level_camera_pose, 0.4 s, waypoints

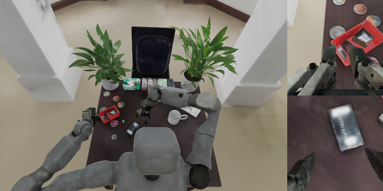R 0 1197 569, -31 91 -27, -68 -2 73, 79. L -310 1117 589, 1 70 71, 100 0 -1, 19. Camera 1286, 2 83 56, 100 -2 0
R500799392469591473432498573079 L423779397501570571600500499019

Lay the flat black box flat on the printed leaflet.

R485808386474591468420498560079
